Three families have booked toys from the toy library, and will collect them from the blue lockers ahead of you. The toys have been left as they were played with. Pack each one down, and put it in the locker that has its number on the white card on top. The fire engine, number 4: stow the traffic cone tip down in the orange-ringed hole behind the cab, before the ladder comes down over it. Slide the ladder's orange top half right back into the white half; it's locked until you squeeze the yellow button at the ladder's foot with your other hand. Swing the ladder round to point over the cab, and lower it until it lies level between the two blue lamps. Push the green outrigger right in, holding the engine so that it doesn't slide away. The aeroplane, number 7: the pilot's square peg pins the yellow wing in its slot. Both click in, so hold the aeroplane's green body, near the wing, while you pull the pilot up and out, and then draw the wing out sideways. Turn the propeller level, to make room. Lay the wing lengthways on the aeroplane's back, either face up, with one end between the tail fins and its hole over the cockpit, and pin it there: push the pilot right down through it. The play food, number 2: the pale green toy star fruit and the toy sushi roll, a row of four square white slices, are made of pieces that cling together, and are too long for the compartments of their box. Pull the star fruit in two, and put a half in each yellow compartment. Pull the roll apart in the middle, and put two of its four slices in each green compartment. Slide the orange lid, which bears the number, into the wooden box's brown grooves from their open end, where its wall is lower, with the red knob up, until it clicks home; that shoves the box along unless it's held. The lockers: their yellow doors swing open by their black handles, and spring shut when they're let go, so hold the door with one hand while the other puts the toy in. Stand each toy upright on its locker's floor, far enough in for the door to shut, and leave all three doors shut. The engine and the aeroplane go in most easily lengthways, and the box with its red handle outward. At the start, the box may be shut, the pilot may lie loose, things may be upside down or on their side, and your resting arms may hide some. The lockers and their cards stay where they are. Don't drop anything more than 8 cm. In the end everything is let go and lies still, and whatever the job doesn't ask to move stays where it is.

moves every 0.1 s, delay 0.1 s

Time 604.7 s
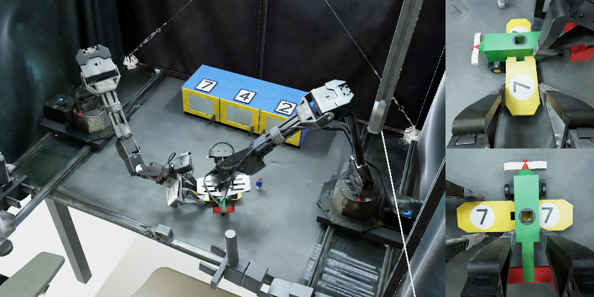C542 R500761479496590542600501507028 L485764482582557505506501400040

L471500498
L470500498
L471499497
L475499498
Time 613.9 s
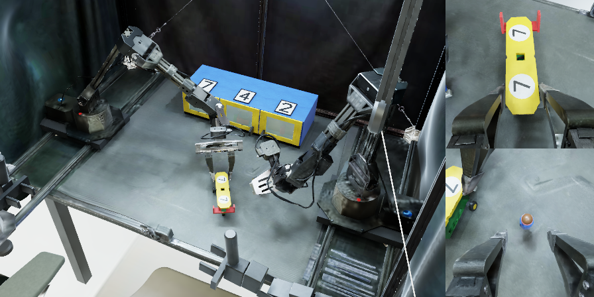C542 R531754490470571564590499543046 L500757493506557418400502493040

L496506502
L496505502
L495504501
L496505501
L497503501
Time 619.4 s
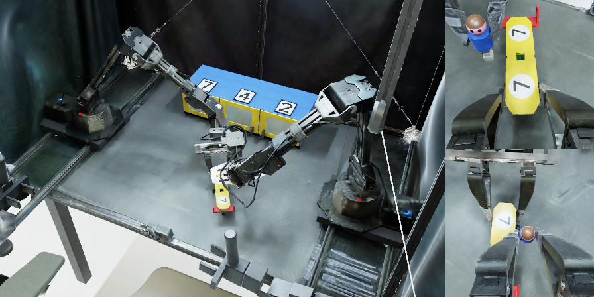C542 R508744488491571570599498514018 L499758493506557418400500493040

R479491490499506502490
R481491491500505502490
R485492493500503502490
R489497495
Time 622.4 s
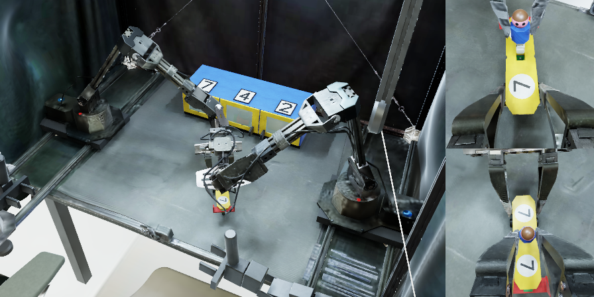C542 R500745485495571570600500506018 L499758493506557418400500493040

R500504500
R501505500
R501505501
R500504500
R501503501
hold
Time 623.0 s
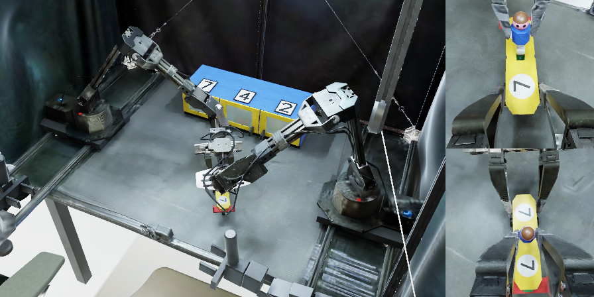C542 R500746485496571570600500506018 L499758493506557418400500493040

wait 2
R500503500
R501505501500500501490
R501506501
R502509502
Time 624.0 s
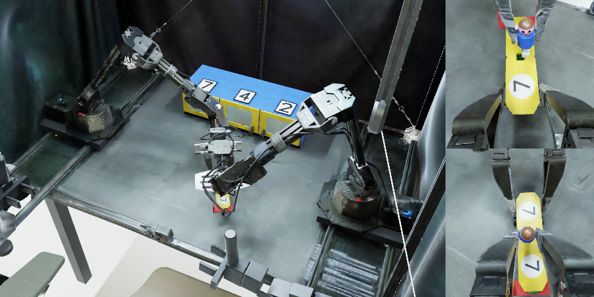C542 R498748485493571571600503507018 L499758493506557418400500493040

R506509502
R506508501
R506509500
R506509501 L501499499
R507509501 L501500498
R506509501 L500500498
R506509501
R506509501
R506509501
R506509500
R506509501 L500500498
R507509501
R506508501 L501500498
R507506501 L500500498
R507503501
R507501501
R507499501
R508497501
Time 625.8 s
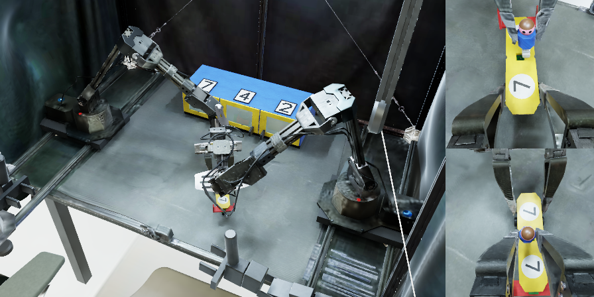C542 R498748485493570571600502507018 L499758494506557418400500493040

R507494502
R506494502
R504496502
R504497502
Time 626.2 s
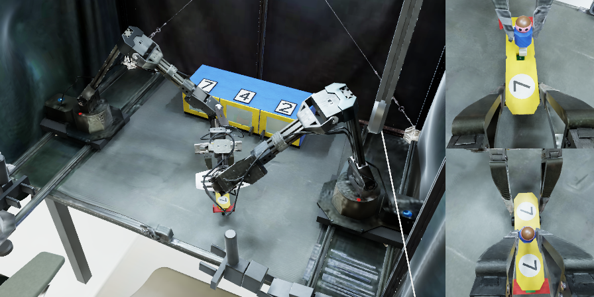C542 R499747485495571570600501507018 L499758493506557418400500493040

R503497502
R504497502
R503497502
R503498502
R503500502
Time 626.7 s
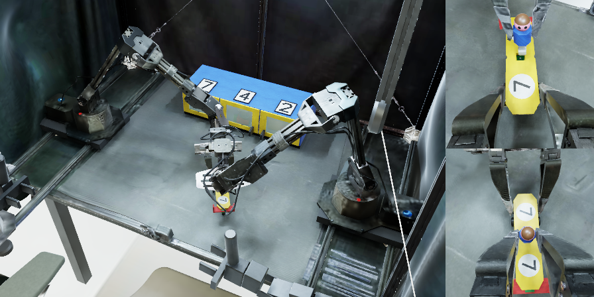C542 R500746485495571570600501507018 L499758493506557418400500493040

hold
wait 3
R500500501
R500502503
R500502502
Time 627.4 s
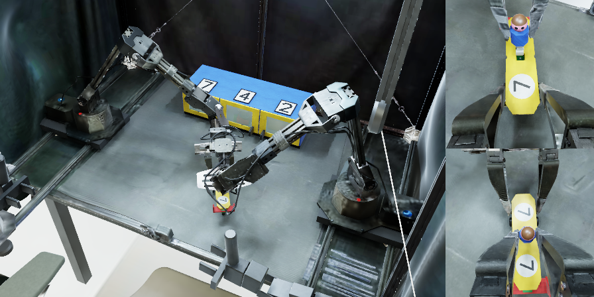C542 R500747485495571570600501507018 L499758493506557418400500493040

R500501503
hold
hold
hold
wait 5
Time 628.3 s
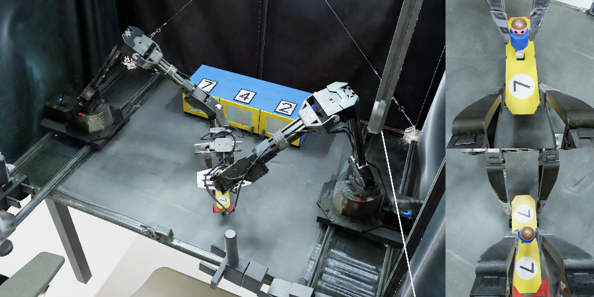C542 R500747486495571570600501507018 L499758493506557418400500493040

R500501499
R500502499
R499504499
R500506500
R500507500
R500508500
R501510500
R501511499
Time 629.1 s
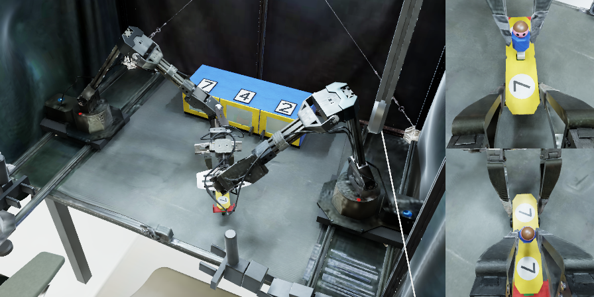C542 R500748485494571570600501507018 L499758493506557418400500493040

R501509499
R502508500
R501507500
R501505500
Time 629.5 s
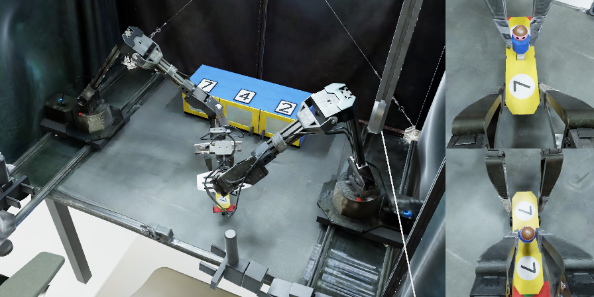C542 R500750485494571570600501507018 L499758493506557418400500493040

R501503500
R500503500
R500503501
hold
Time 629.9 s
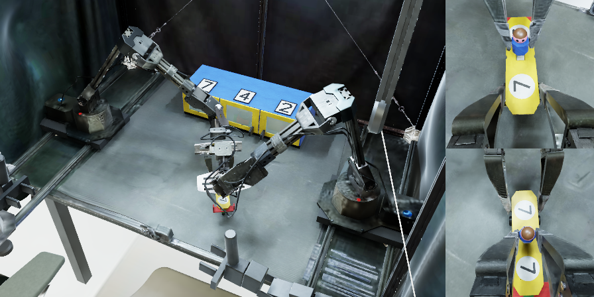C542 R500750485494571570600501507018 L499758493506557418400500493040

hold
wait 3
R500503500 L500500499500500499517
R500507500 L499500499500500500517
R500509500 L500500499500500500514
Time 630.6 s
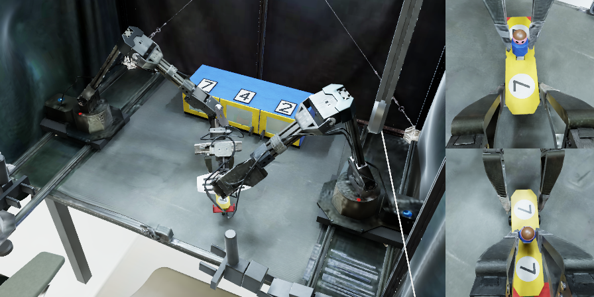C542 R500751485495571570600501507018 L499759493506558419400500493047

R501509499 L502494499
R501509500 L503494500
R501509500 L503493500
R502510500 L504493500
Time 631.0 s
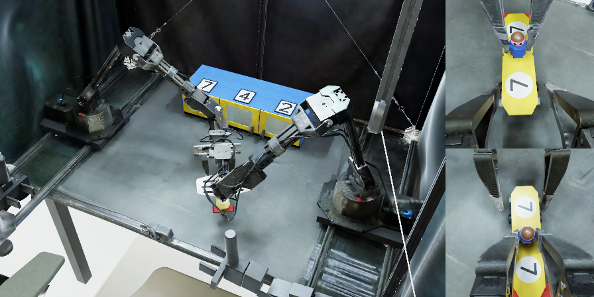C542 R500754485495571570600501506018 L498760493505558419400499493055

R502508499 L504494501
R503505500 L504494501
R503506499 L503495500
R503506499 L503495500
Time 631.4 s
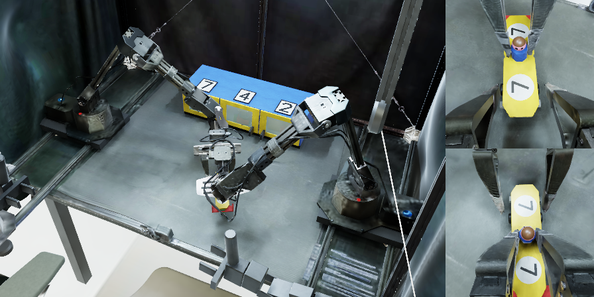C542 R499754486494570571600501506018 L498760493505558419400499493055

R503505499 L502496500
R504506498 L502497500
R504506498 L501498500
R503505498
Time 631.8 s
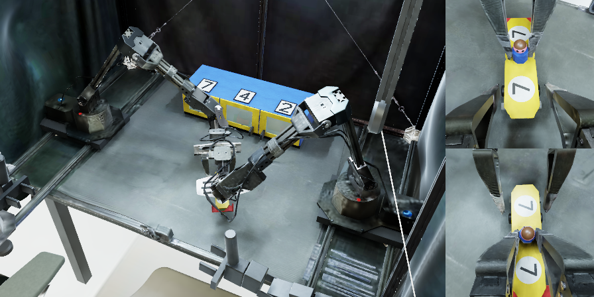C542 R499754486494570571600502507018 L499759493506558419400500493055

R503505498
R503505498
R503505498
R503505498
R503505498
R503505498
R503505498
R503505498499500499524
R503505498499500499524
R503504499499500499518
R502503499
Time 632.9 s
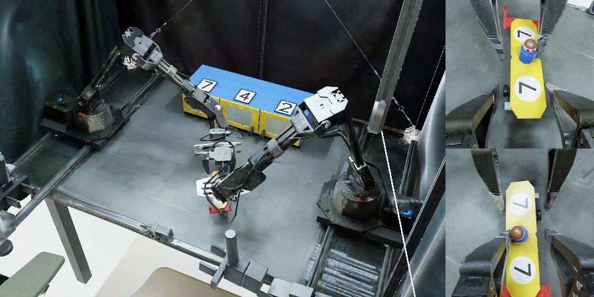C542 R499755486494571571600501507039 L499759493506558418400500493055

R502502499
R501502499
R502502499
R502491492 L500486504
R503480486 L500472509
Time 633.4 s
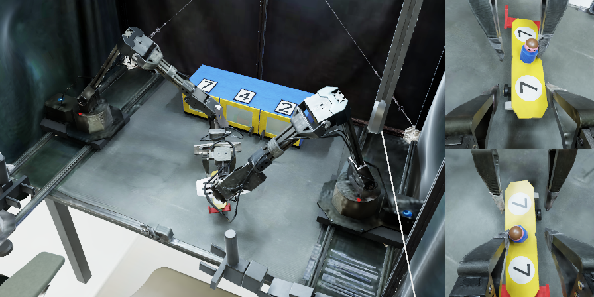C542 R500755486494571571600501506040 L499758493506558419400500493055

R506476477504500499500 L499472514502495503500
R503474469508498502500 L498480517504491506500
R504479462513498503500 L496493519506487510500
R505485458517498504500 L494501520508485512500
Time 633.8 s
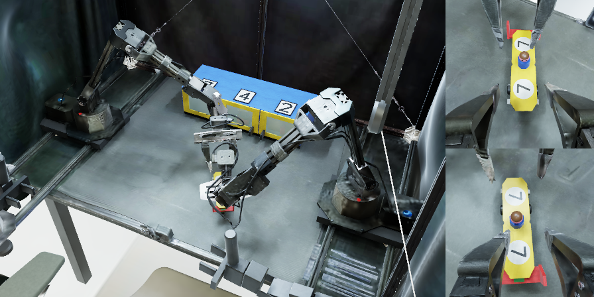C542 R503751479497566575600498505040 L500749497510560420401496485055

R503490470513498503500 L494506515506490509500
R504494470513498502483 L494505515506489508500
R505497468515499503483 L494507518507486511500
R503497474512499502490 L495506515506490508500
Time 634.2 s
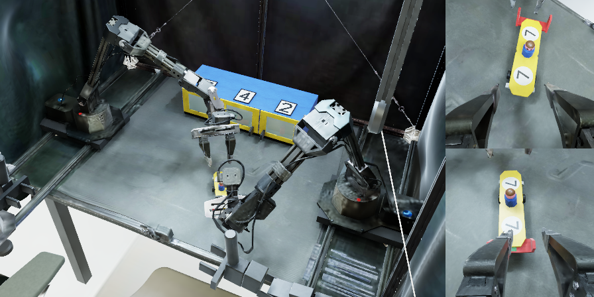C542 R507750468497550586600498505024 L499748503516567428407486467055

R503498471512498502500 L494507516506490509472
R504499472514499503500 L493507518507486511472
R502502487511499503500 L494506522508483513484
R500503499506498502500 L494506523509483513500
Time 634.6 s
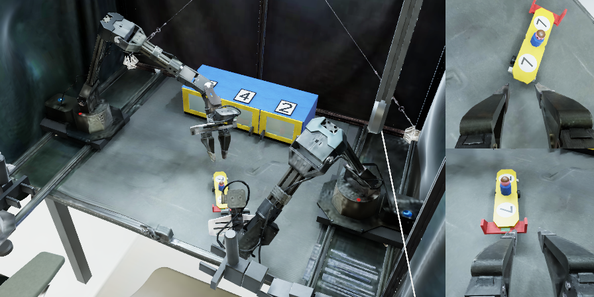C542 R509752461495538592600498506023 L498748507518573434414479453029

R497500504 L494507523509484513500
R498497505 L494507524509484512500
R498496502 L494506523509484512500
R499496501 L494505524509484513500
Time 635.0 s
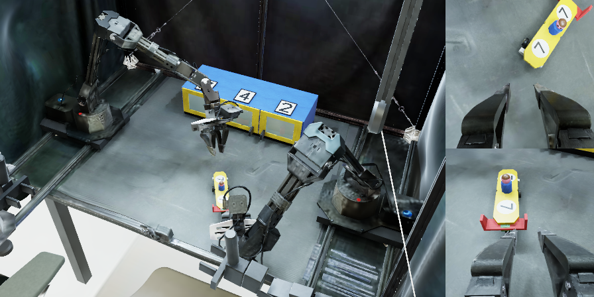C542 R509753461494535593600498507023 L497748515519582446431472433028

R499496500 L495505524509483513500
R499496500 L497503523509484512500
R499497500 L499502523509484510500
R499497500 L499501523509483510500
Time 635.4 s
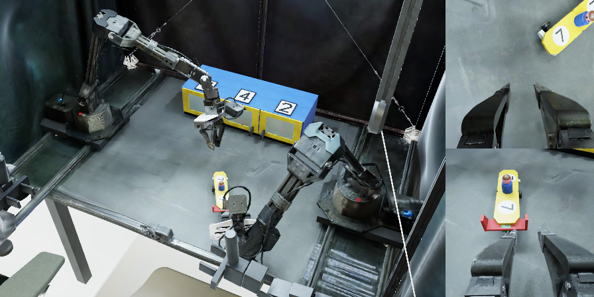C542 R509753461494535593600498507023 L494749523515590459455470416028

R500497500 L499501523508482508500
R500498499 L500501523508482507500
L500501523508482505500
L500501523508482504500
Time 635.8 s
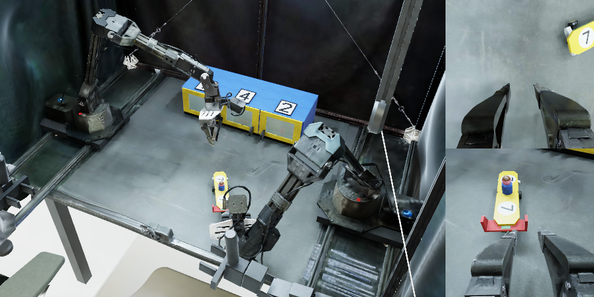C542 R509753461494535594600498507023 L494749529513594470476473407028

L499501523508481502500
R499498500 L498502523508480500500
L496504524508480499500
L495506523508481499500
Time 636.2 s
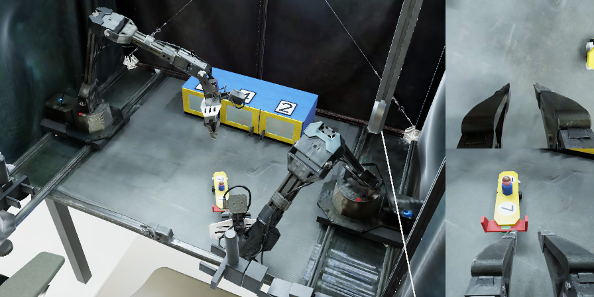C542 R509752461494535594600499507023 L494748536518596481502480402028

L495506522508480498500
L495507522508480498500
L494507522508481498500
L493507521509481498500
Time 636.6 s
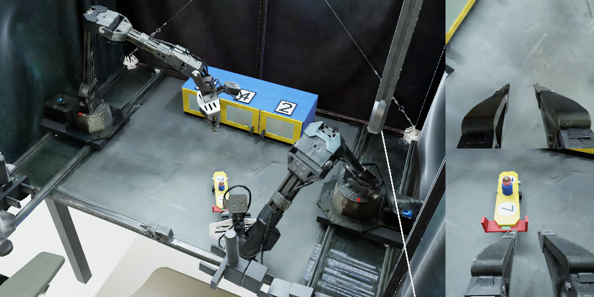C542 R509752461494535594600499507023 L494747544524597494529487405028

L493508520509482498500
L494507519509482498500
L494507519509482499500
L493507520509482499500
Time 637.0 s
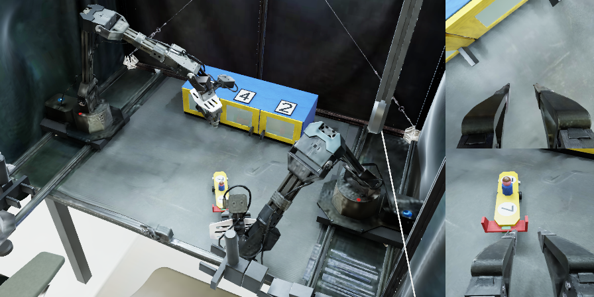C542 R509752461494535594600499507023 L493747551528596509554492416028

L492507520509482499500
L493507520509482499500
L493507520509481499500
L493507520510482499500
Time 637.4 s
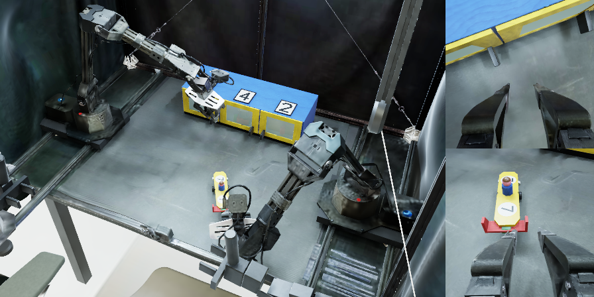C542 R509752461494535594600499507023 L492747558527593524574495433028

L493510520509482500500
L494512518509484501500
L496510514507490501500
L499512509505496501500
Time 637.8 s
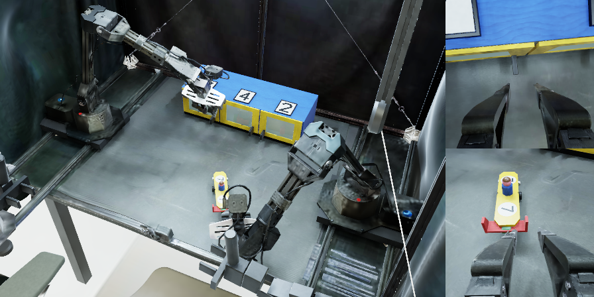C542 R509752461494535594600499507023 L490747565522591536588498452028

L501514506503500501500
L501516506503500502500
L500516507503500502500
L499517509503500503500
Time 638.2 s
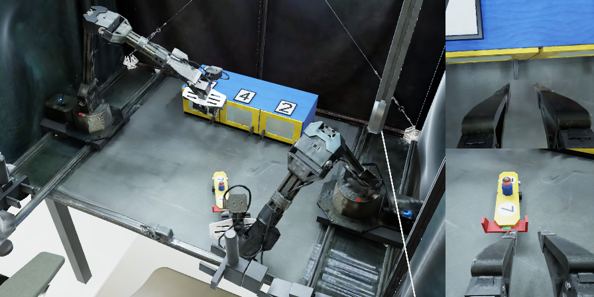C542 R509752461494535594600499507023 L491749566522590538589497454028

L500516509503500502500
L498517509503500503500
L497514507503500503500
L496512505502500503500
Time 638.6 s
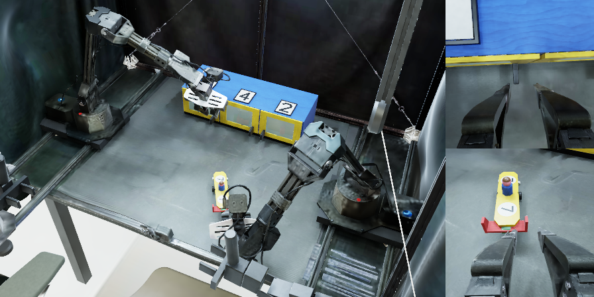C542 R509752461494535594600499507023 L492751567522589539589498455028

L497511504502500503500
L496511504502500503500
L497510504502500502500
L497510504502500502500
L497508503502501502500
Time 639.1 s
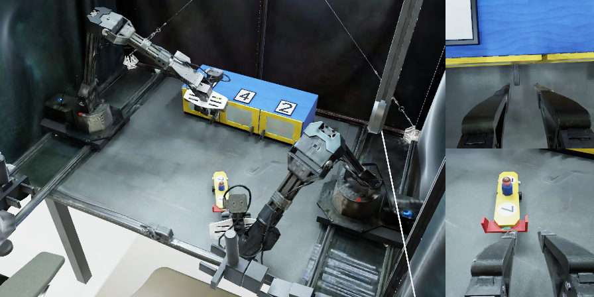C542 R509752461494535594600499507023 L492752567521589539590498456028

L497506503
L498503502
hold
hold
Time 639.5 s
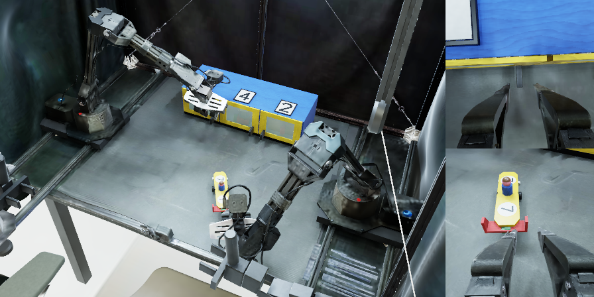C542 R509752461494535594600499507023 L491754568520589541589500455028

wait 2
R501502506 L500505502
R501503511 L501509504
R499504512 L502510505
R500503512 L502507504
R499503510 L501507503
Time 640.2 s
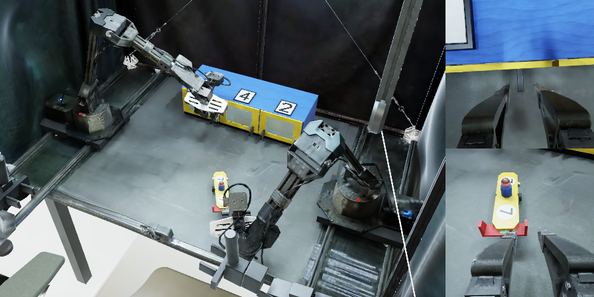C542 R509753464493535594600499507023 L491756569520589541589501455028

R500502509 L501507503
R499503508 L502507504
R500503509 L502508503
R499502507 L502506503
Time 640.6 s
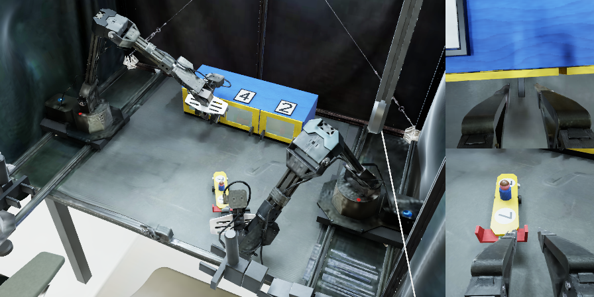C542 R509754467493535594600499508023 L492759570520589541589501454028

R499502505 L502503501
R499501502
hold
hold
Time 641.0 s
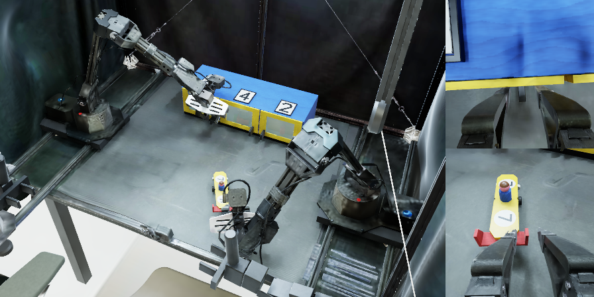C542 R509754468493535593600499507023 L492760571520589541589501455028

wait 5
R500500500500500501477 L500499499500500500479
R501500501500500500477 L500499499500500500479
R500500501500500500491 L500499500500500500489
hold
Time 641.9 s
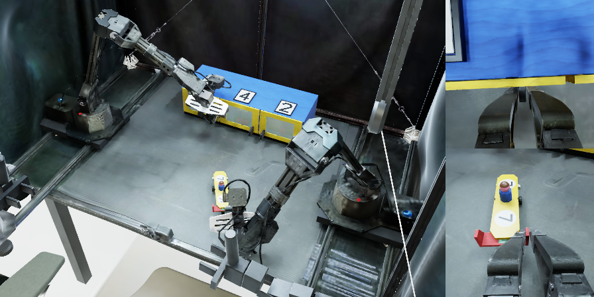C542 R508754468493535593600500507003 L492760571520589541589501455008

hold
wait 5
L496499492500508499500
L490499484500516500500
L484500480501522500500
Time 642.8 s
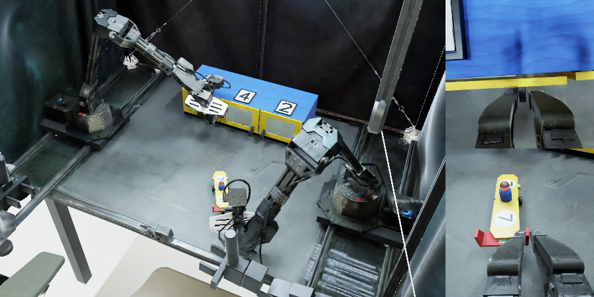C542 R508754468493535593600500507004 L491760570522589540588500452008

L481500479501524500500
L480500480501525500500
L478500481501525501500
R499490502 L477500483501525501500
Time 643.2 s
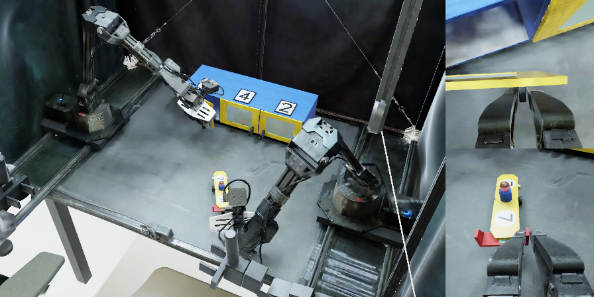C542 R508754468493535593600500507004 L485760564532589532571500430008

R498480503 L476500485501525500500
R491479516500502500498 L476500488501523500500
R485483528501504501498 L477500490501522500500
R485490528501504501498 L483500493501516500500
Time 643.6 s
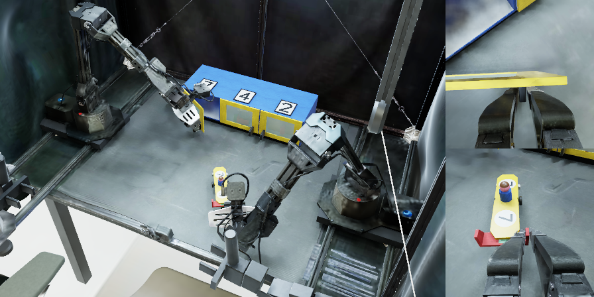C542 R508750471495536593600498506004 L477760559539589522549500413008

R482492529500504502498 L483500495501515500500
R477493529500504503498 L482500496501515501500
R474493532500504503498 L481500496501516501500
R474495535501504502498 L482500497500516500500
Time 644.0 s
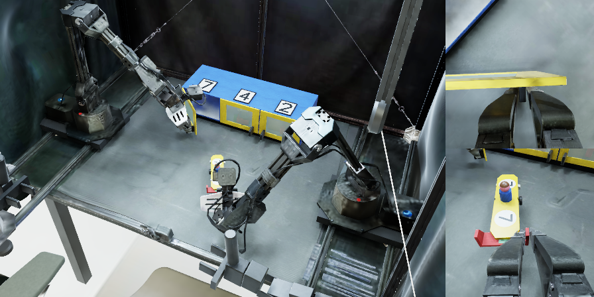C542 R502748484502536593600498499004 L470760557543589514529501404008

R475497536501504502498 L482500497500516500500
R475498536501504501498 L482501498500516500500
R474498535500504501498 L483500499500515500500
R475498536501504501498 L483501501500514500500
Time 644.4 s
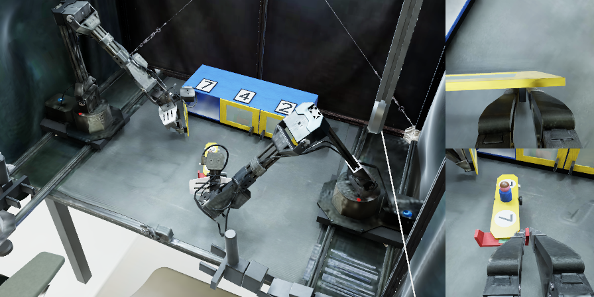C542 R497748496507536593600498493004 L465760557544589507512501401008

R475497536501504502498 L485500501499513500500
R475496536501504502498 L486501502499510500500
R474496537501504502498 L489500501499509500500
R474496537501504502498 L490500501499508500500
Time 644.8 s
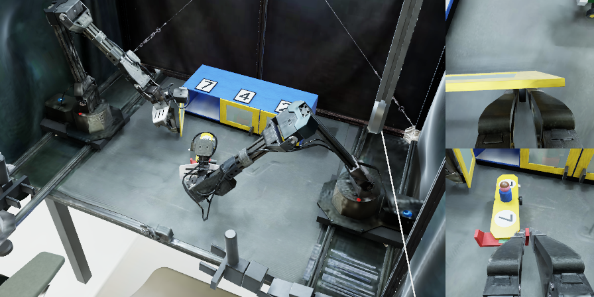C542 R489747511514536592599498486004 L459760557544590499495501400008

R474496537502505502498 L491500502499508499500
R474496537502505502498 L491501502499507500500
R475495537502504502498 L492500503499506500500
R476494538501504502498 L492500502499506500500
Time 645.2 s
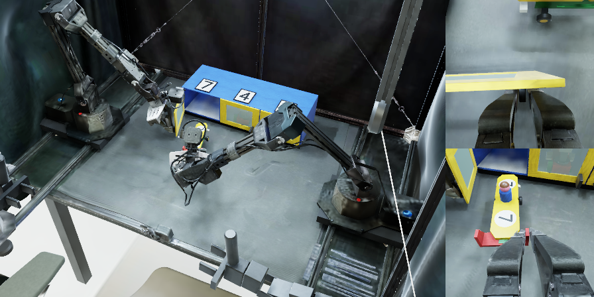C542 R483748522519536591598497481004 L456760558544590494485501401008

R476493539502504502498 L492500503500506500500
R478493536502504502498 L493500503499506500500
R486493534502503502498 L491500504499507500500
R493492533502502503498 L490500505499508500500
